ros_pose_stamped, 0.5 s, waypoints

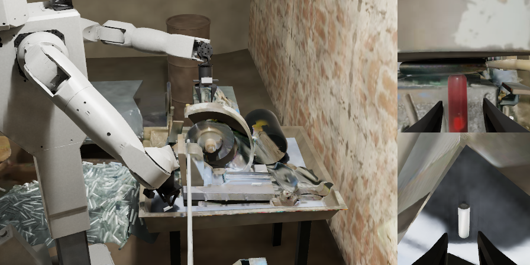R 384 -164 17, 1 1 -100, -25 97 0, 31. L 625 -3 345, -14 -35 -93, -93 37 0, 43. Camera -171 -1661 1260, 36 79 -50, 91 -42 0
right_pose: {position: {x: 0.3836, y: -0.1640, z: 0.0169}, orientation: {x: -0.125, y: 0.992, z: 0.003, w: 0.006}}
right_gripper: {position: 0.0313}
left_pose: {position: {x: 0.6249, y: -0.0033, z: 0.3453}, orientation: {x: 0.549, y: -0.814, z: 0.105, w: 0.159}}
left_gripper: {position: 0.0427}

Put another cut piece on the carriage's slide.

right_pose: {position: {x: 0.3774, y: -0.1633, z: -0.0091}, orientation: {x: -0.121, y: 0.993, z: 0.007, w: 0.001}}
right_gripper: {position: 0.0031}
left_pose: {position: {x: 0.6252, y: -0.0032, z: 0.3456}, orientation: {x: 0.549, y: -0.814, z: 0.107, w: 0.158}}
left_gripper: {position: 0.0431}
